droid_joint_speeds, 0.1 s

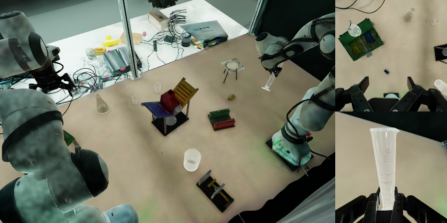R joints 31 -2 -48 -142 -44 126 97, 377 -765 166, -25 -50 -83, -95 -2 30, 31. L joints -1 -5 -4 -92 0 85 -1, 514 494 498, -6 0 -100, -4 -100 0, 88. Camera -189 381 1154, 52 -29 -80, -49 -87 0

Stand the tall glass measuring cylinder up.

[0.07, 0.33, 0.09, 0.09, -0.21, -0.15, 0.82, 1.00, 0.00, 0.00, 0.00, 0.00, 0.00, 0.00, 0.00, 0.00]
